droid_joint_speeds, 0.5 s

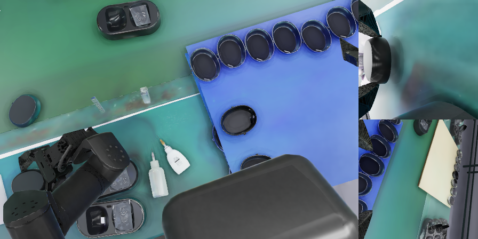R joints 15 -8 -41 -109 13 26 67, 378 -441 228, 76 31 -58, 37 -93 -1, 95. L joints -30 22 -89 -52 -56 73 -80, 273 424 23, -16 75 -64, -98 -20 1, 74. Camera 147 43 1168, 15 -5 -99, -31 -95 0

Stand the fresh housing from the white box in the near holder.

[0.00, 0.00, 0.00, 0.00, 0.00, 0.00, 0.00, 0.00, -0.04, 0.81, 0.10, -1.43, 0.02, 0.00, -0.28, 0.65]
